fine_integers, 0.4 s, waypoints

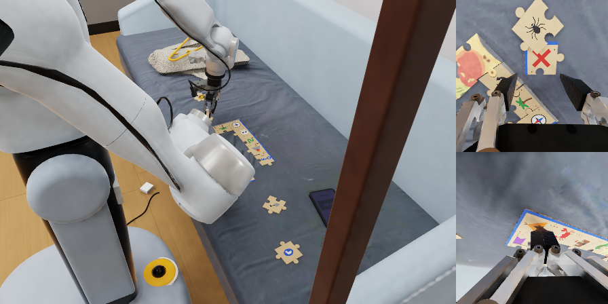R 397 85 11, 42 22 -88, -47 89 -1, 0. L 472 403 27, -11 8 -99, 62 78 0, 63. Camera 81 -682 823, 30 70 -64, 92 -40 -1
39689,8489,1106,-6390,25800,1533,0,47181,40326,2691,-9919,-28433,-606,6315

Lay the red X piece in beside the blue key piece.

39662,8406,1107,-6421,25815,1511,0,46988,40983,2408,-9828,-28439,-659,6414
